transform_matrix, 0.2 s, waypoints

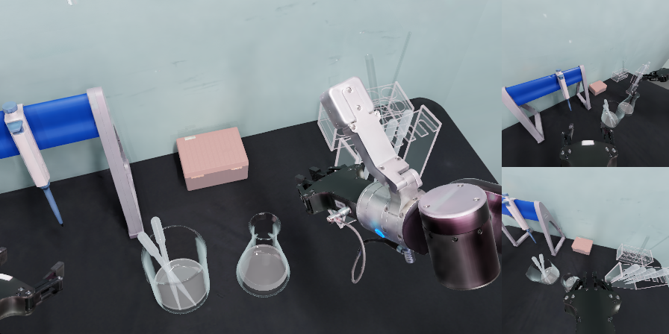R 565 -109 221, 77 28 -58, 34 -94 1, 16. L 514 256 224, 76 -40 -51, -46 -89 0, 68. Camera 166 62 799, 60 -13 -79, -22 -98 0
right matrix: 0.538 0.345 0.769 0.565 0.206 -0.939 0.277 -0.109 0.817 0.009 -0.576 0.221; gripper: 0.016
left matrix: 0.451 -0.461 0.764 0.514 -0.232 -0.888 -0.398 0.256 0.862 0.002 -0.508 0.224; gripper: 0.068

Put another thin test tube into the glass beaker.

right matrix: 0.530 0.313 0.788 0.564 0.180 -0.950 0.256 -0.146 0.828 0.006 -0.560 0.220; gripper: 0.017
left matrix: 0.452 -0.460 0.765 0.513 -0.232 -0.888 -0.397 0.256 0.861 0.002 -0.508 0.224; gripper: 0.069
